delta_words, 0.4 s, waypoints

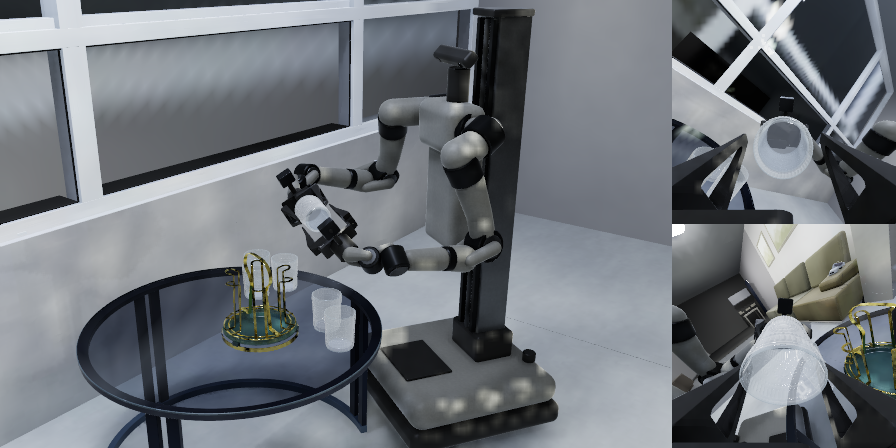R -67 629 1817, 34 1 -94, -81 51 -29, 77. L -45 622 1740, -58 -44 68, 76 -60 26, 89. Camera 901, 0 34 94, 100 0 0

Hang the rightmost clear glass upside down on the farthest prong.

R right 0 tipaway 0 close 42 L left 5 down 1 away 13 tipnear 1 ccw 1 open 1
